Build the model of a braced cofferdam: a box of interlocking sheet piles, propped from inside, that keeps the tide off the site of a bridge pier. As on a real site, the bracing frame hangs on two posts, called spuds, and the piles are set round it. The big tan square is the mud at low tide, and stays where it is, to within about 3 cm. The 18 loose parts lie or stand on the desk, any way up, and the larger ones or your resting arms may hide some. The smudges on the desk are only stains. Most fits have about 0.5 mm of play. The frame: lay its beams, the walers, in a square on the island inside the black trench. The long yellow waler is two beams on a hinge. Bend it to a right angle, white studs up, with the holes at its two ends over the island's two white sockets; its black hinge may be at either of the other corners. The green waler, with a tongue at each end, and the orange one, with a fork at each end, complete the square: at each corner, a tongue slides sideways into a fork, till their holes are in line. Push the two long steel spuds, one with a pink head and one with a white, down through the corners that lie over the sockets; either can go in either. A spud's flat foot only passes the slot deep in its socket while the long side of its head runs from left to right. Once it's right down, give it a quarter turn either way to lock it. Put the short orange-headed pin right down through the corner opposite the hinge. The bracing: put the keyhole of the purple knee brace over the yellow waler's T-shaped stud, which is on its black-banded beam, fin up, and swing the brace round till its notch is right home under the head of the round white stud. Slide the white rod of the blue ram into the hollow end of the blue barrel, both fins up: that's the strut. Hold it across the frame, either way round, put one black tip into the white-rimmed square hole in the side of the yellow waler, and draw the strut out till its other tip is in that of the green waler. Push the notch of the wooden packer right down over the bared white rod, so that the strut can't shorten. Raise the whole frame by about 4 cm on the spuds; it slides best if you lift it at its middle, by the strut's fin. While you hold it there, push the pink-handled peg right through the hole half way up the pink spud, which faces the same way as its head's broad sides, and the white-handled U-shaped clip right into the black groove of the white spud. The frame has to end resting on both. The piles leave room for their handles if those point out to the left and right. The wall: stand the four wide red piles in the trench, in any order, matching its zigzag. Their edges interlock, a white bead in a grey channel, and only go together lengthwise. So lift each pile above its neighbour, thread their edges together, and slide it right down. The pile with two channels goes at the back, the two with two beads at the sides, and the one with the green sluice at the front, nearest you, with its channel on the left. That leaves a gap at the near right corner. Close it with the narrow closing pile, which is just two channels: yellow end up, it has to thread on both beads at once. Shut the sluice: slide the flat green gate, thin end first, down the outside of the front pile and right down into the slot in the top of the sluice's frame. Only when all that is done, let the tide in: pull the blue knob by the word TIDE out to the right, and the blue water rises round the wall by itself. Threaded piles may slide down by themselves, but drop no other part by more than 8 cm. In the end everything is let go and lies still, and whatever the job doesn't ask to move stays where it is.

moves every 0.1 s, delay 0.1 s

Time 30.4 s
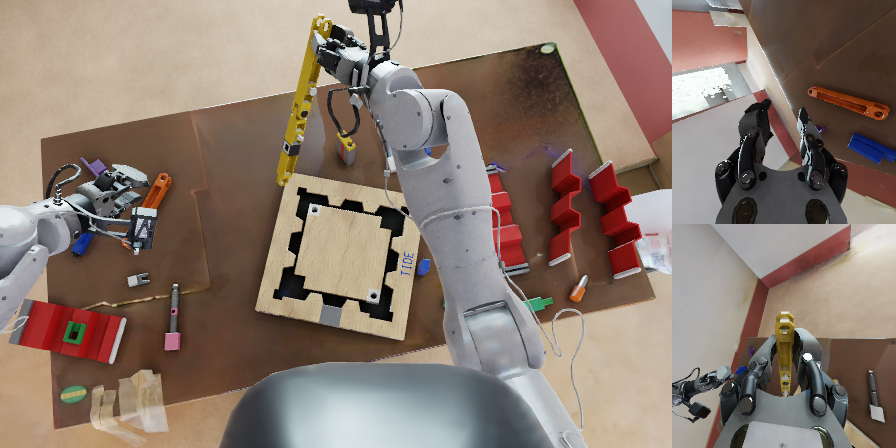C574 R494668377443532575577553536022e553670258 L411708329540568562466574442036e372640216

R496477523502491507490 L485505506
R500479520501494505490 L487504505
R489495503499493498490 L494502502
R476511490499489494490
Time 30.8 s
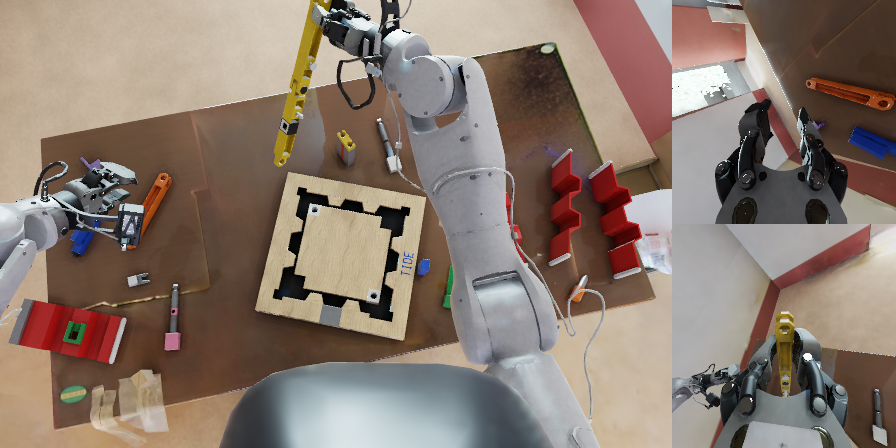C574 R494662383434527570570558543022e553660264 L406709331540568562466574441036e373641216

R476514488499489494490
R481516487498491493490
R481519484498490492490
R480520484499490492490
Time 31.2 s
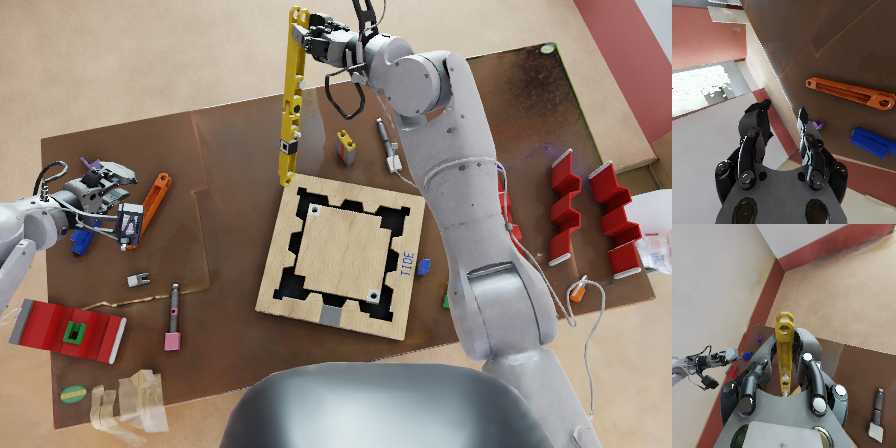C574 R484669378427535558567552553022e551655265 L406709331540567562466574442036e373641216

R483522483499491491490
R484523481498490490490
R486522482498491491490
R489523481498491491490
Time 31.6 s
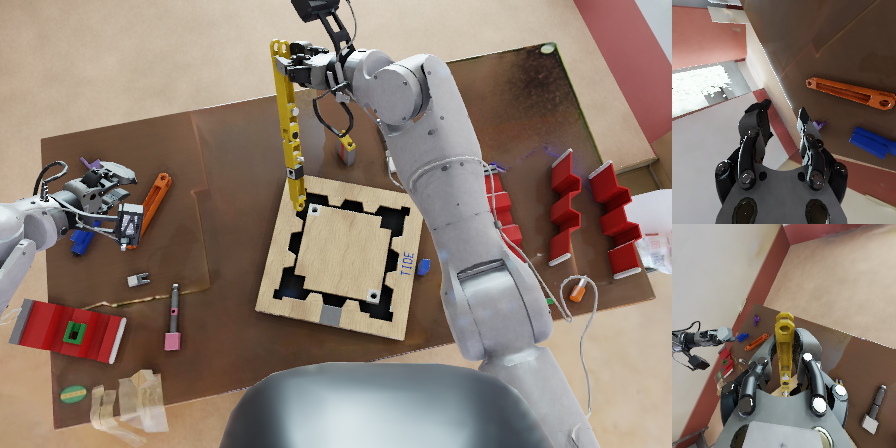C574 R477678370424546546565545561022e549653265 L406709331540567562466574442036e373641216

R489524479499490490490
R491523482499492491490
R492524481498492490490
R493528478498491489490
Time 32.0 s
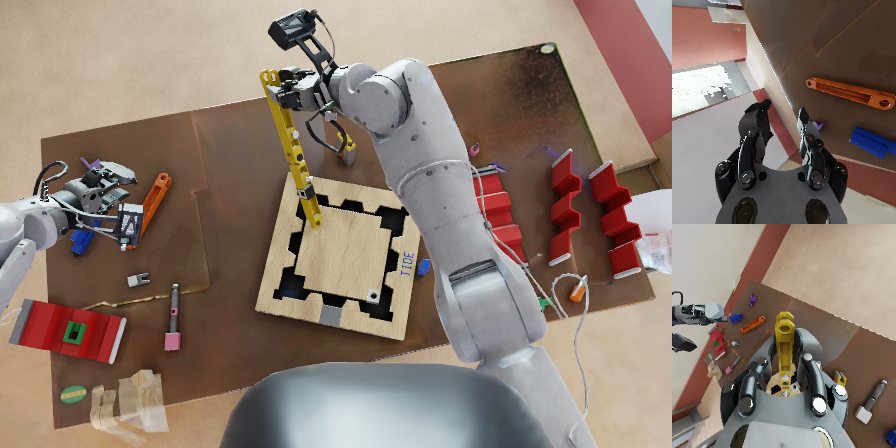C574 R473687362426556536562538569022e547653265 L406709331540567562466574442036e373641216

R494523481498492490490
R497523480498491490490e500499500
R500528478498490488490e499499500
R504523485499493489490
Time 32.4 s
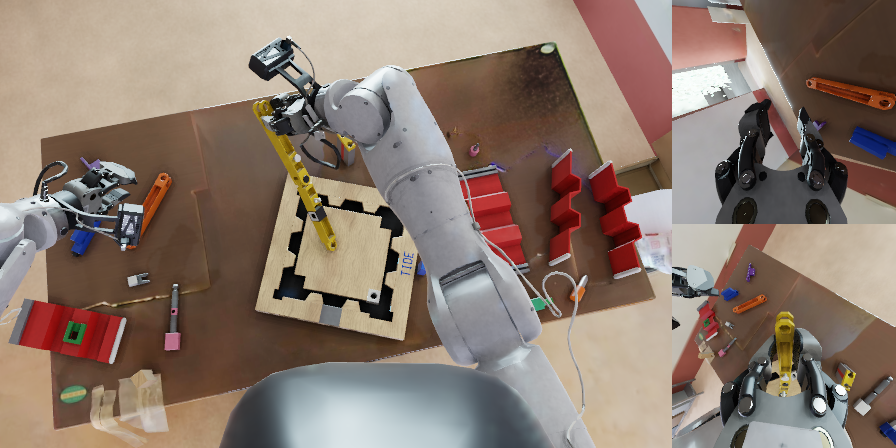C574 R471697353430567525557532576022e545653265 L406709331540567562466574442036e373641216

R505523484499493489490
R503525478499490487490
R502520483499493490490
R504520483499493490490
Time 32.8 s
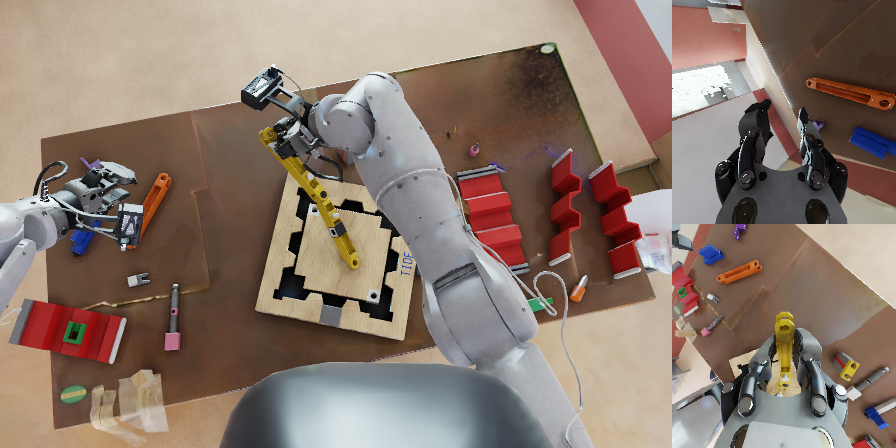C574 R473706346440578516553524582022e544653264 L406709331540567562466574442036e373641216

R509524480498490487490
R506518485499493491490e497497500
R508515487499494490490
R515520485500490485490e495498499
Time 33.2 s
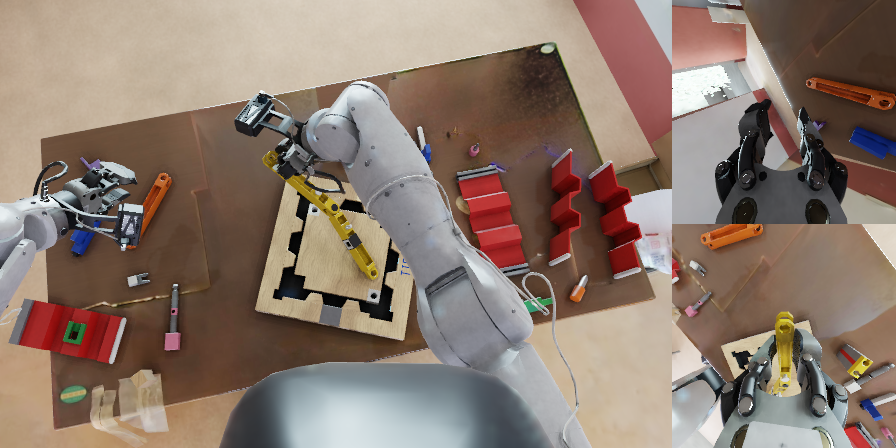C574 R475714339450586508547519586022e542654264 L406709331540567562466574442036e373641216

R519523482499489483490
R517518482499489483490
R520516485500490483490
R521515486500490483490
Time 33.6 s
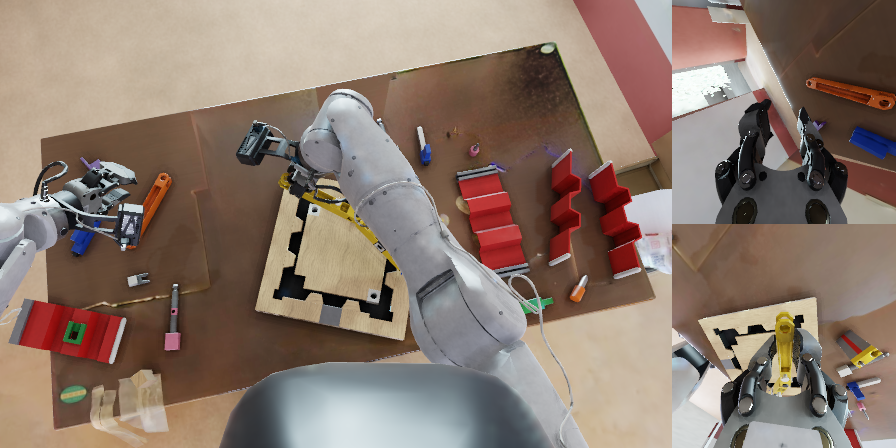C574 R483722332470595502536510593022e540653263 L406709331540567562466574442036e373641216

R523512488500490484490
R523510490500490483490
R518513494500492487490e491494499
R512515497500495491490
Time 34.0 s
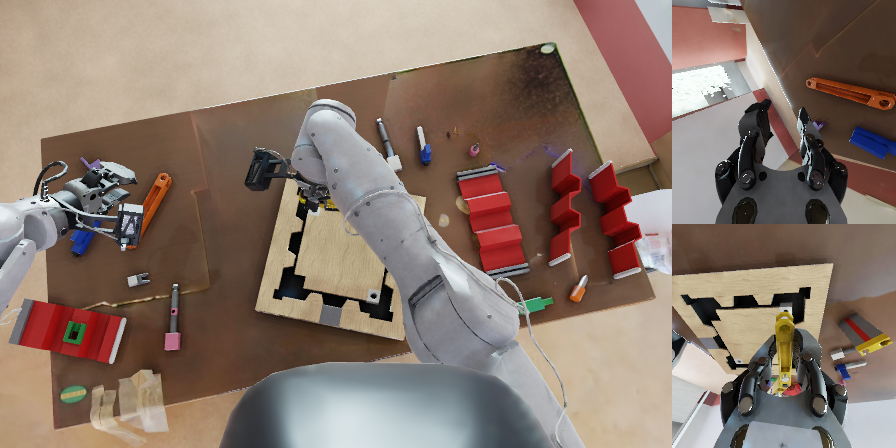C574 R491727328490600499526503597022e538654262 L406709331540567562466574442036e373641216

R512513500501497493490
R507507500501499496490e494497498
R502507501
R502509501
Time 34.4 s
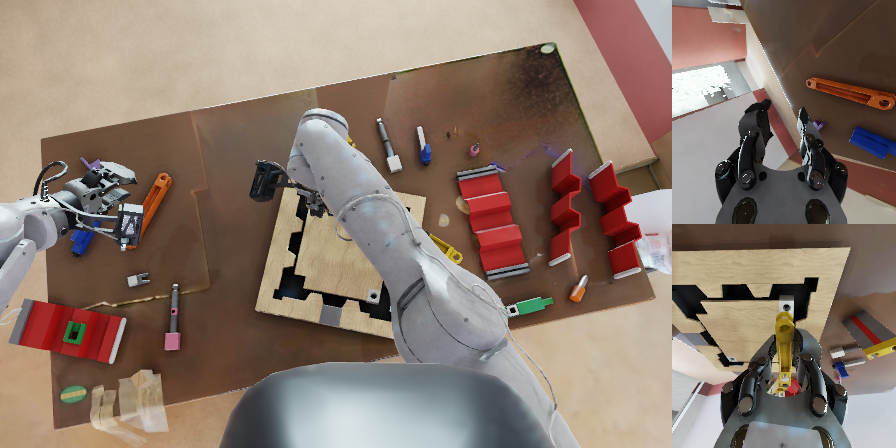C574 R494732326499600499521501598022e534652261 L406709331540567562466574442036e373641216

R503507501
R501506502
R502506502
R502506502
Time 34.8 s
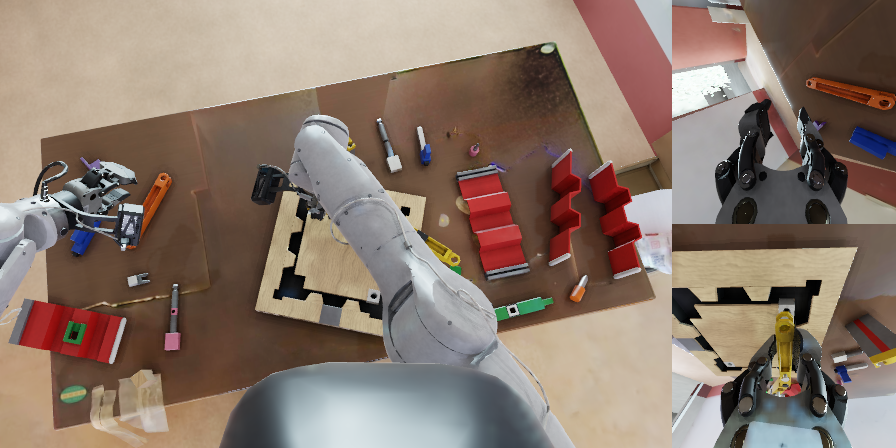C574 R494735326499600500521500598022e531651260 L406709331540567562466574442036e373641216

R501506501
R501504500
R501502501
R501501502
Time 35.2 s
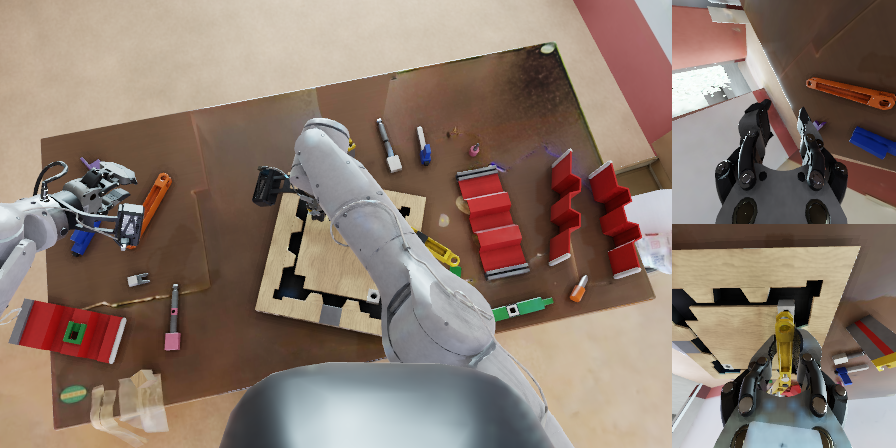C574 R494737326499600500521500598022e531651260 L406709331540567562466574442036e373641216

R501501502
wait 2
R501504500500500501490
R501507501
R503508501501500502490
R502507501
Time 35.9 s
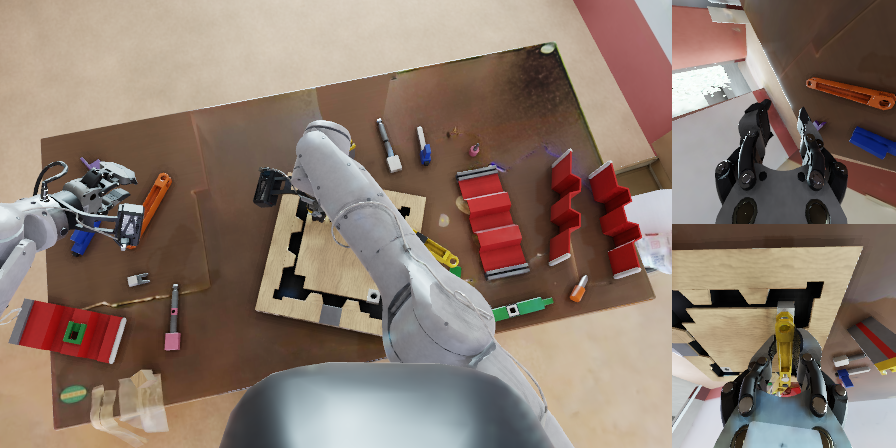C574 R494738326498600501521500598022e531652259 L406709331540567562466574442036e373641216

R502507501
R501506500e502504500
R501504500
R502502501
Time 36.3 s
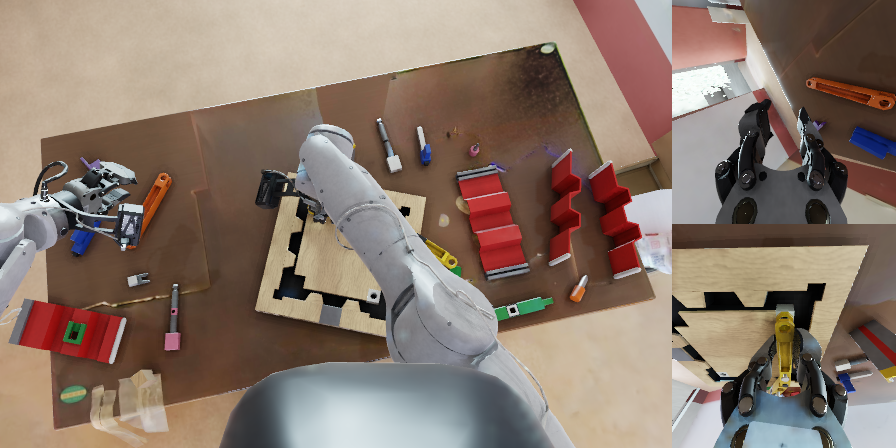C574 R495741327497600502521499598022e532653259 L406709331540567562466574442036e373641216

R501501500
hold
hold
hold
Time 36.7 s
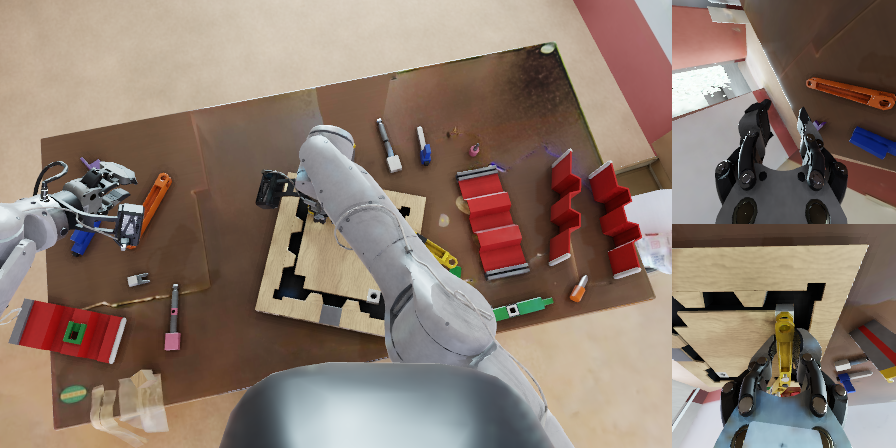C574 R495741327497600502520499598022e532653259 L406709331540567562466574442036e373641216

R501501500500500500514
R501501500500500500512
R501501500500500500510
hold
hold
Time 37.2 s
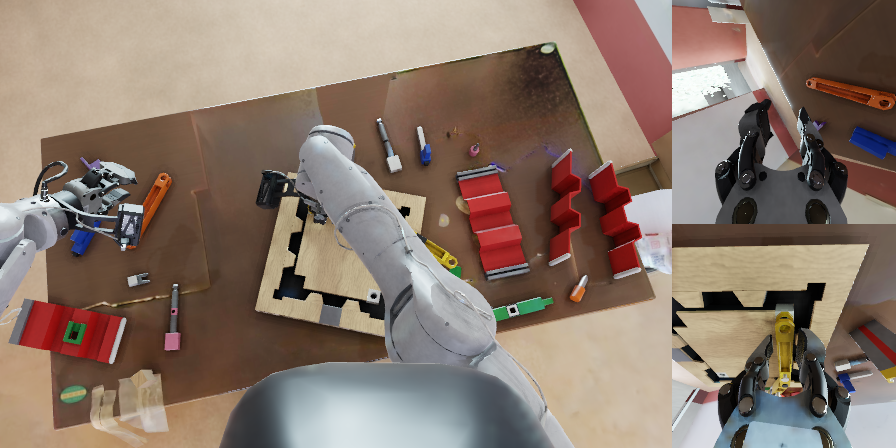C574 R495741327497600502520499598032e531653259 L406709331540567562466574442036e373641216

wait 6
R500487500499500500505
R501474500499500500505
R499462502501501501500
R499459501503501503500e556522512
R499465500504500503500e567531514
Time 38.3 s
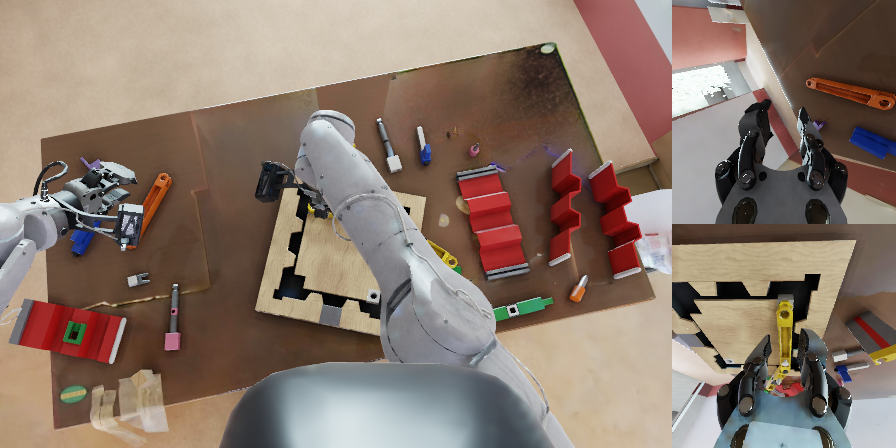C574 R495732326496600497521504598037e530648260 L406710331540567562466574442036e373641216

R508487502506502508500e592550514
R516504501507505513500e610562512
R522508502508508518500e632569510 L514502499496499500500
R524508503511510523500e651572506 L529504498492498500500
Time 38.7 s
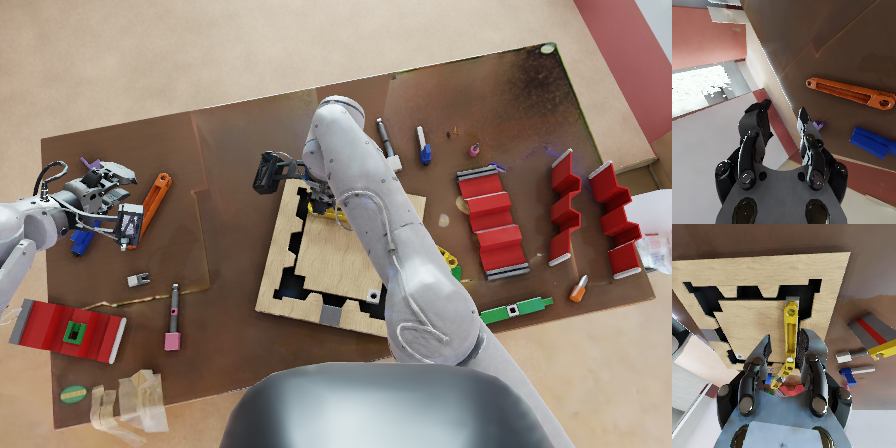C574 R494728325489599492522510597037e528647259 L406710331540567562466574442036e373641216

R517498505515508526500e667565505 L541502499492499500500
R504486505519503529500e678554504 L541501500492499500500
R490479500521498530500e685540502 L541501499492499500500
R475477492519492526500e679522507 L529500500495499500500
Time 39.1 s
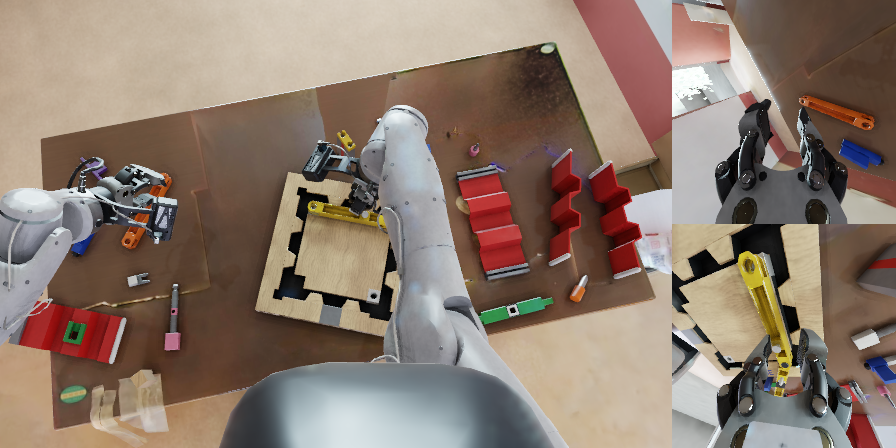C574 R513736329478597495545515588037e535665255 L419713330537577553468564430036e376648221

R477479480517490524500e685509503 L529500500495499500500
R483485466513489522500e684497498 L532503499492498501500
R494495454509490520500e678487492 L542501499491499500500e515511525
R498507447503491514500e654475493 L530499500494500499500e509501519
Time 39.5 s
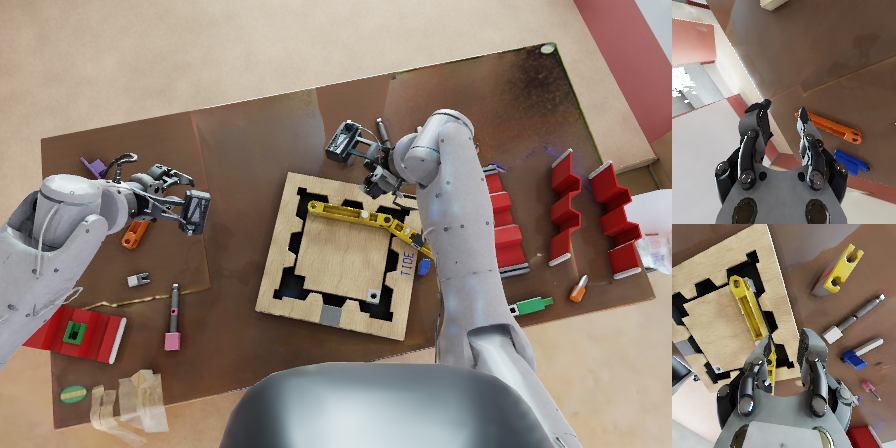C574 R515726337459590516548506588037e556678251 L431715329534582545469555423036e380654228

R515518440499494509500e633471485 L527500500494500501500
R535524440496499506500e610476474 L530504499492498502500
R555522452498506502500e587486462 L541503499491499500500
R543508470503509502500e561495463 L526501500494499501500
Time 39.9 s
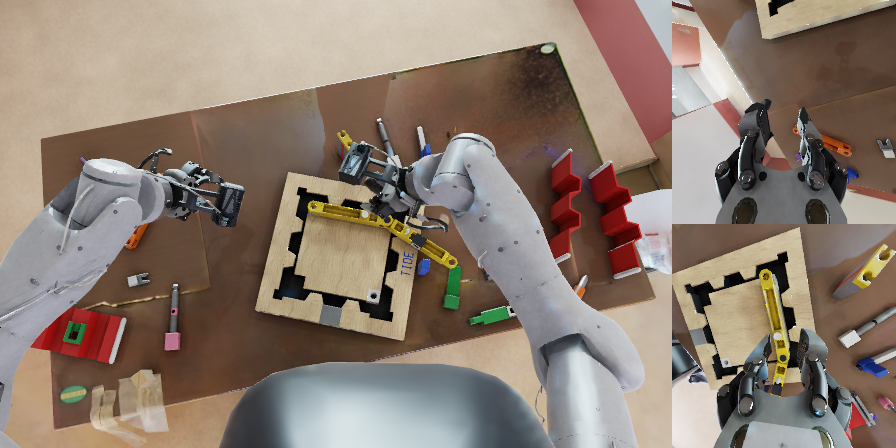C574 R518728327448585511540512591037e586675250 L444716329533587536471546416036e385655237

R539497469506509504500e561497456 L524501501495499501500
R551496465507512503500e568496447 L530504499492498501500
R559493460509513503500e575495437 L538504498491499501500e523492531
R558493460509513503500e574495437 L523501500495500501500
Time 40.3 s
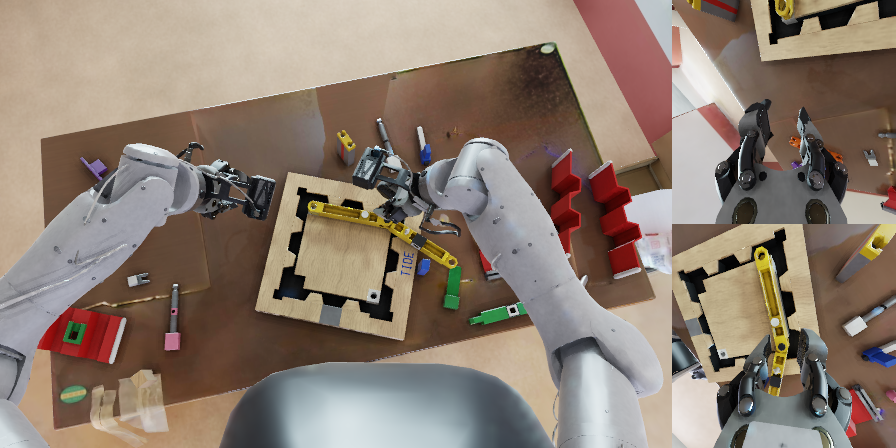C574 R521729325448585510540514591037e591674249 L456718328532591527473537411036e390653246

R558494460509513503500e574495437 L506499502
R559494459508513503500e574495437 L498499501
R559495459508513503500e574496437 Le497484505
R559495459508513503500e574496437 Le497481506
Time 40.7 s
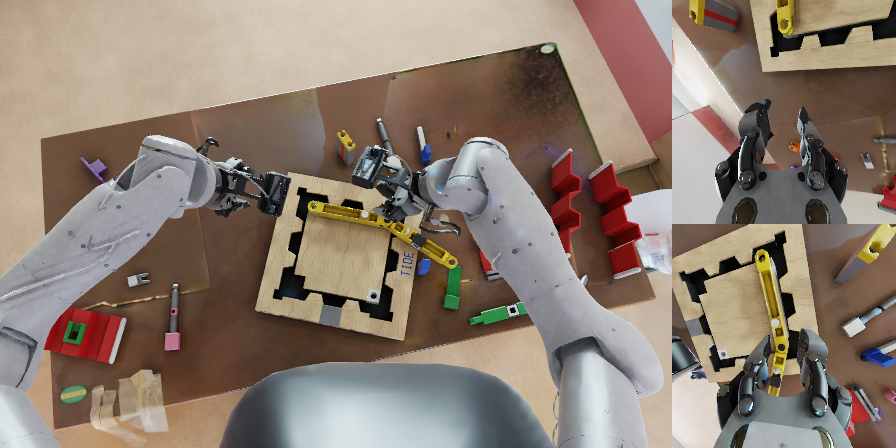C574 R521728326448585511540513591037e591674249 L460718328532591525473534410036e393651250

R559496459508513502500e574496437 L497499501
R559496459508513502500e574496437
R559496459508513502500e574496437
R560496459508513502500e574496437 Le499485504
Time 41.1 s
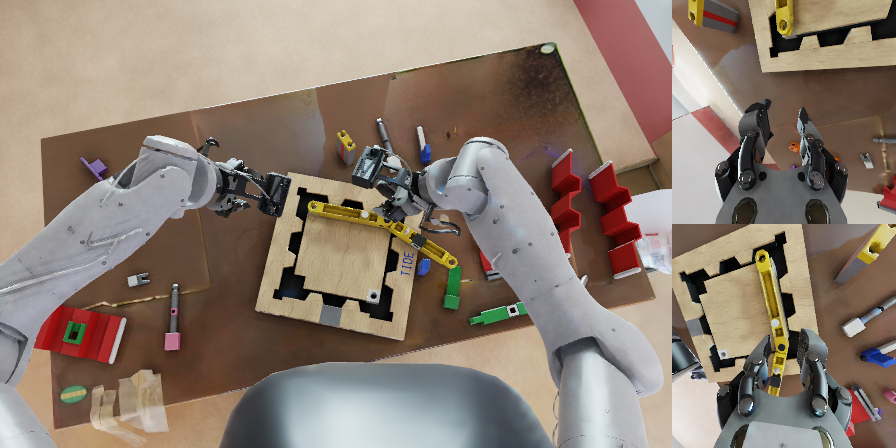C574 R521728326448585511540513591037e591674249 L460718328531592525472534410036e392646252

R560496459508513502500e574496437 Le499482505
R560496459508513502500e574496437 L496498501
R560496459508513502500e574496437 L498499500
R560496459508513502500e574496437
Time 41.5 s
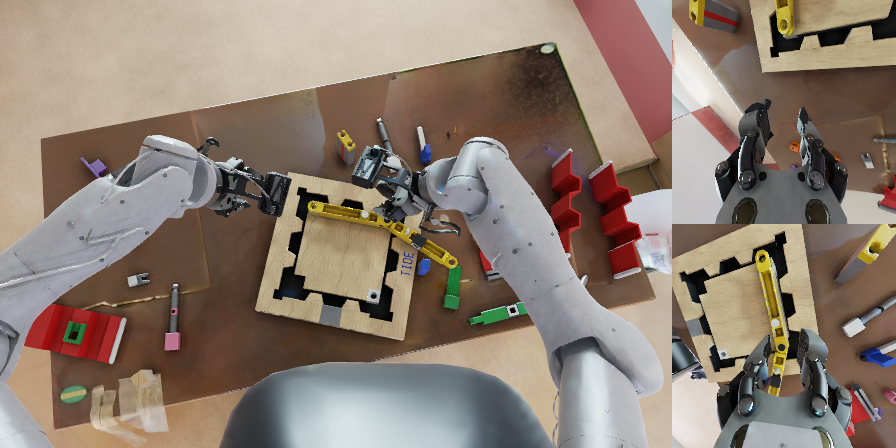C574 R521728326448585511540513591037e591673249 L460718329531592525472534410036e392642253

R500500500500500500500 L500500500
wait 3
R501486502
R501473503
R509462520505502500500
R517459534508505500500
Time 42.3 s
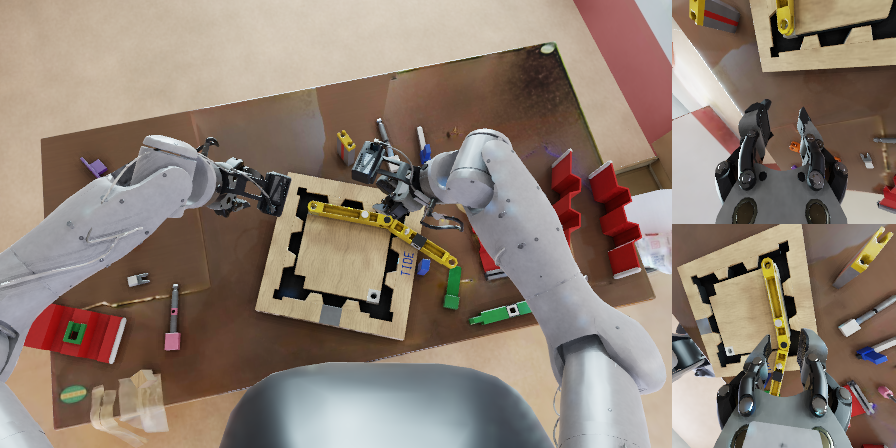C574 R521722327447584510539514591037e591671251 L460718329531592525472534410036e392642253

R522460542509506499500
R523462544509505499500
R521462544508505500500
R520462544508505500500e488482516
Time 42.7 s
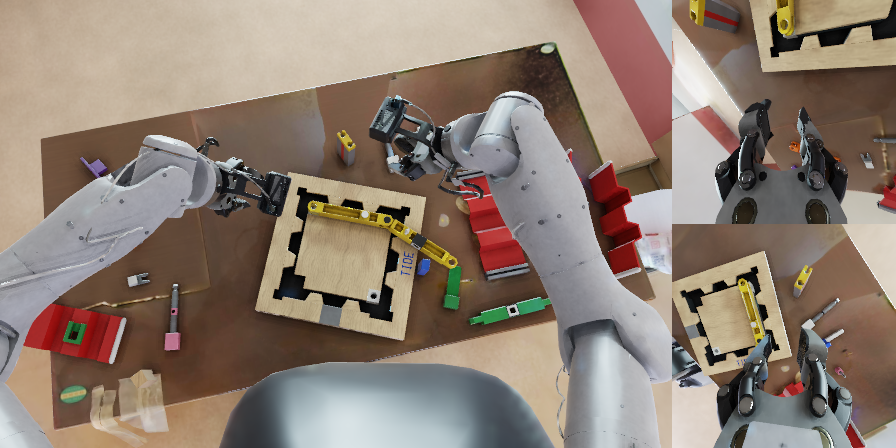C574 R528707343449583523545503589037e591664256 L460718329531592525472534410036e392642253

R520462544508505500500e486480516
R518462543508505501500
R518463541508505500500
R518464540507505500500
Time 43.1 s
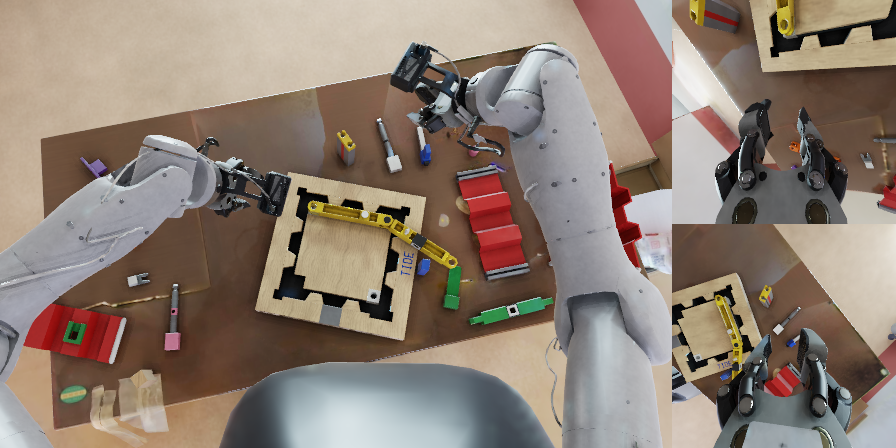C574 R535694358450579534550494587037e587657261 L460718329531592525472534410036e392642253

R514473530505503500500
R510481521503503500500
R505492510
R502498503
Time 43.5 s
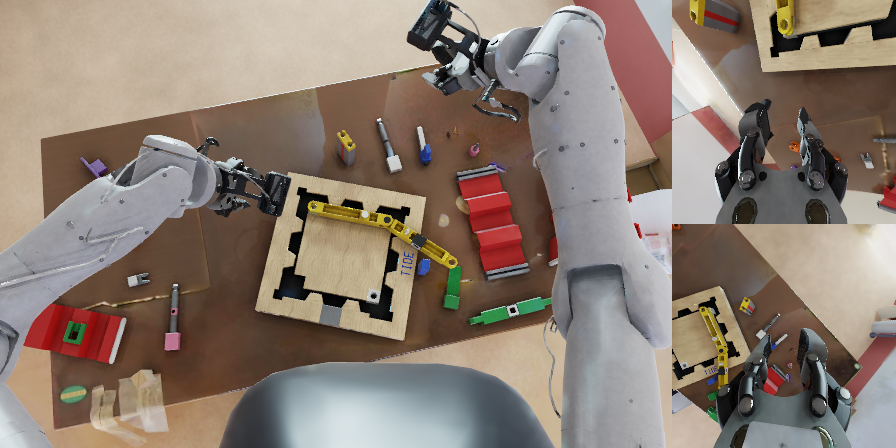C574 R541682371452576543554487583037e582646266 L460718329531592525472534410036e392642253

hold
R501502500
R501502500
R501502500
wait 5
R502500501e500500500
R508498504501502499500e500499500
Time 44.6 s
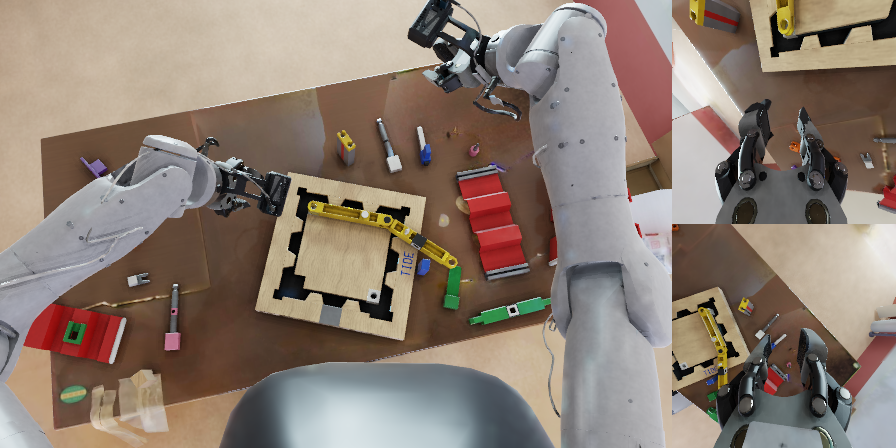C574 R541682371452576543555487583037e581645267 L460718329531592525472534410036e392642253

R516494508502504500500e501498500
R524491511502506500500e502497500
R533491513502509500500e502495500
R538491513502511501500e502495500
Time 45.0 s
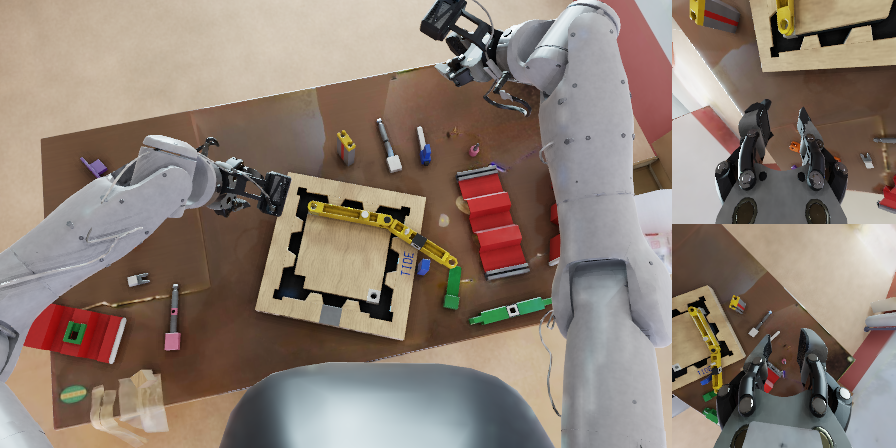C574 R548680375456576548559484579037e581644267 L460718329531592525472534410036e392642253

R543493513501511501500e502494501
R547495511501512501500e501492501
R546497509500512501500e501492501
R545500506499512502500e501491501
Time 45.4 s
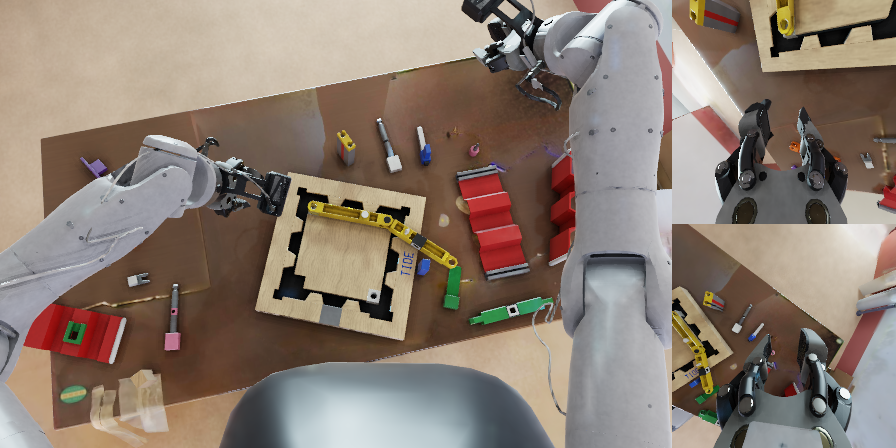C574 R565679380465575555570483569037e582642267 L460718329531592525472534410036e392642253

R542505502498512503500e501490501
R536508499498510503500e501492501
R531513496496509502500e501490501
R522515494496507503500e500487501
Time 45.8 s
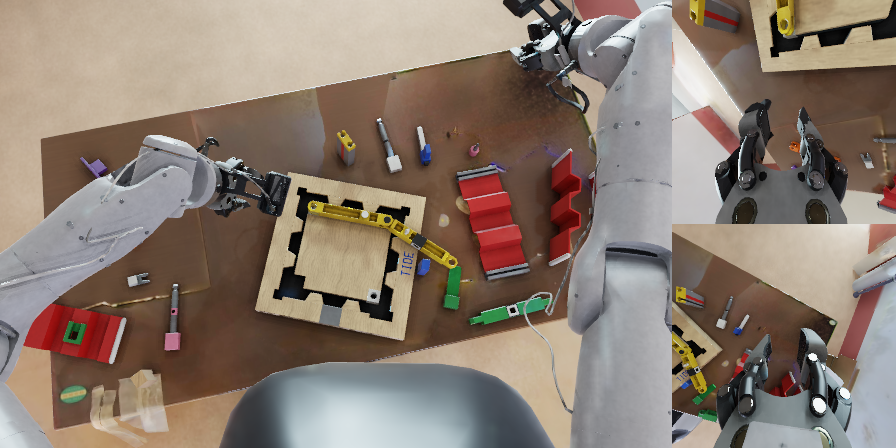C574 R581682381472577557580485558037e582639268 L460718329531592525472534410036e392642253

R513516493496504503500e500487501
R504519491495502503500e499484501
R495520490495500502500e499480501
R485515492496497501500e499477501
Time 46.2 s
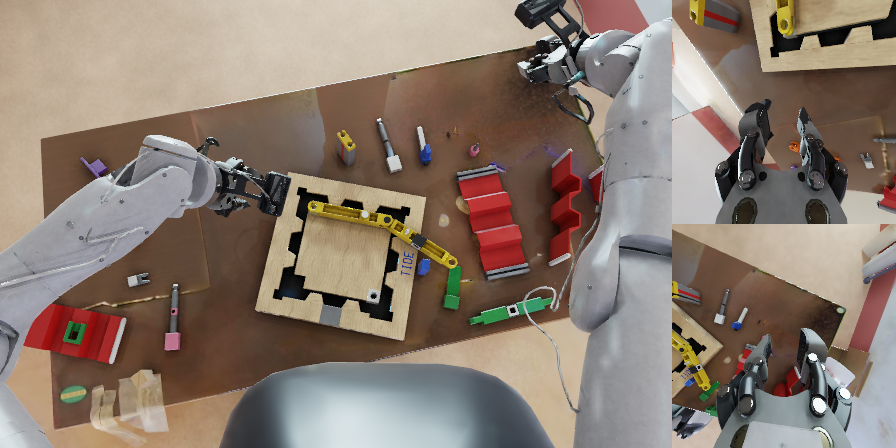C574 R585689378472579554583492555037e583637268 L460718329531592525472534410036e392642253

R478516491496494499500e498468502
R472516489496491497500e496459503
R461514488497488497500e493452504
R453513487497485497500e490447504
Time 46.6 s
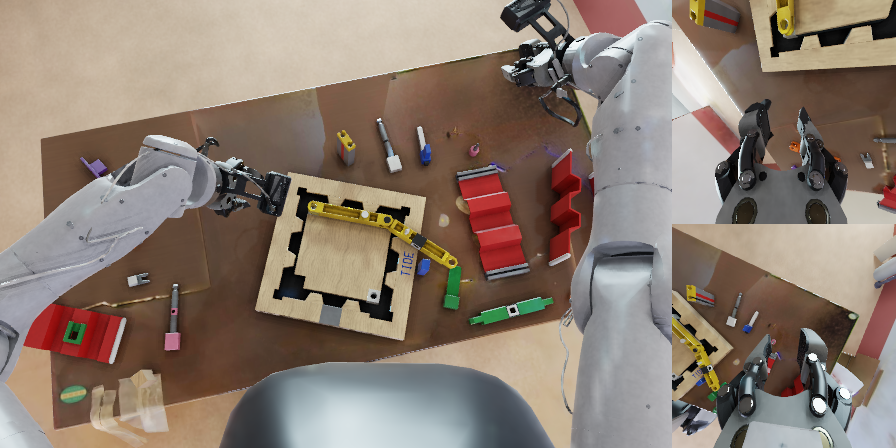C574 R577689377466579552581496559037e585639267 L460718329531592525472534410036e392642253

R447511485498483496500e485444505
R449504487500484496500e483443506
R456493493502487498500e481442506
R464485498504490499500e479440506
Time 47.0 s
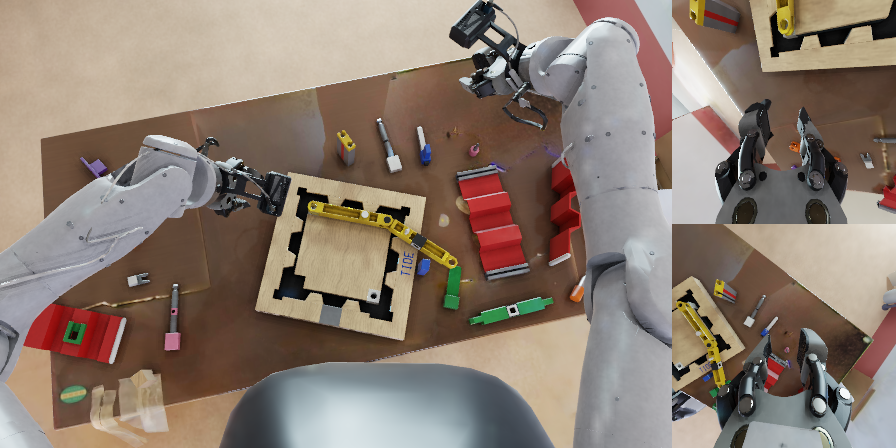C574 R559691373459580544568494573037e587637266 L460718329531592525472534410036e392642253

R464482499505490499500e480438505
R467482498505491500500e481437504
R474485498504493500500e482438503
R482488499503495500500e483438503
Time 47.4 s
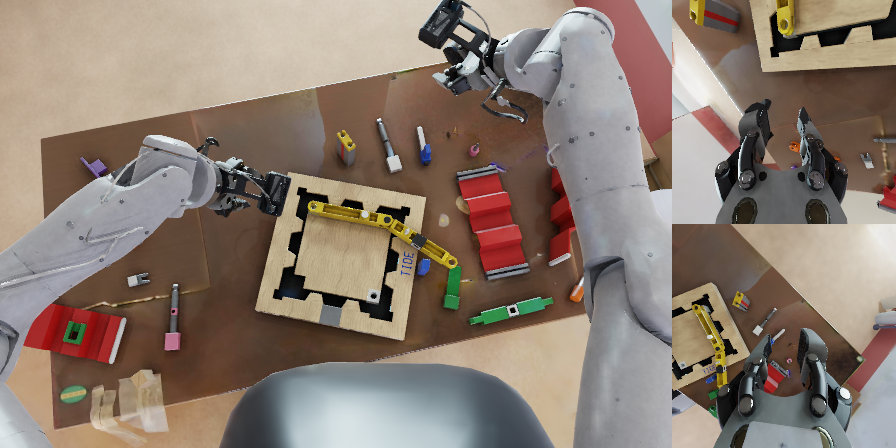C574 R545684372454577543557489581037e587635266 L460718329531592525472534410036e392642253

R490493500502497500500e483439503
R495496500e483440502
R498499499e484441502
Re484441502
